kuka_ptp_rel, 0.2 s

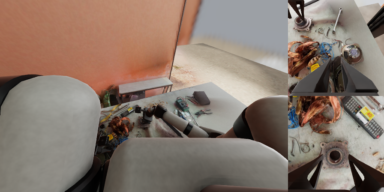R joints -6 20 -49 -106 -35 48 -56, 421 60 56, 5 43 -90, 100 -10 1, 71. L joints -36 89 -92 -101 6 -30 -20, 197 261 113, 5 -64 -76, -100 -7 0, 27. Torso joints 689. Base. Camera 63 60 692, 70 0 -72, 0 -100 1

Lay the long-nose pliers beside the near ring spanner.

R: PTP_REL {A1 -1.68, A2 2.88, A3 -0.10, A4 -7.19, A5 1.09, A6 6.06, A7 -1.73}
R: GRIP(65.1)
L: GRIP(28.1)
